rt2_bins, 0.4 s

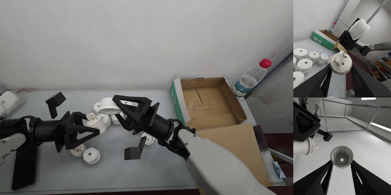R 472 -40 260, 34 84 42, -11 -41 91, 46. L 443 23 175, 8 -100 -5, -81 -10 58, 47. Camera 291 -103 565, 54 -4 -84, -3 -100 3

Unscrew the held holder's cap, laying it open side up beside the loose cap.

0 120 106 119 143 178 101 250 162 158 120 159 110 172 245
